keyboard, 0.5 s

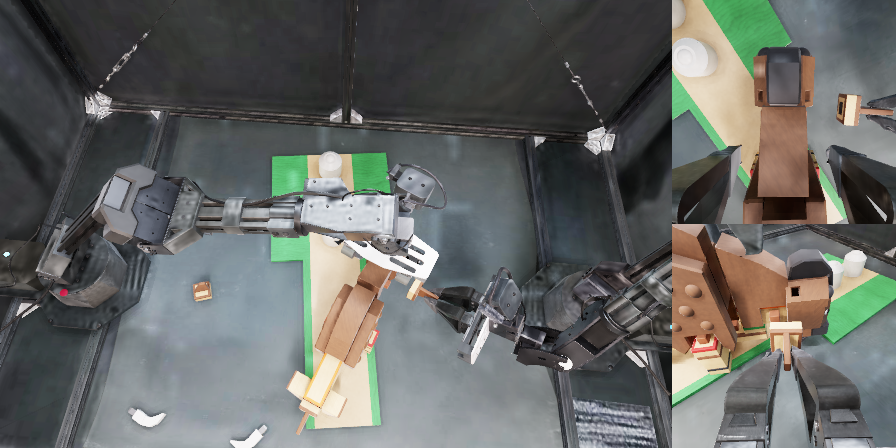R 176 759 231, -82 29 50, 54 7 84, 5. L 80 682 264, 8 99 15, 88 0 -48, 62. Camera 867, 1 90 44, 100 -1 0

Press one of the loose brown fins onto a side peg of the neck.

R> a5 f2 s1 i2 q2 x5
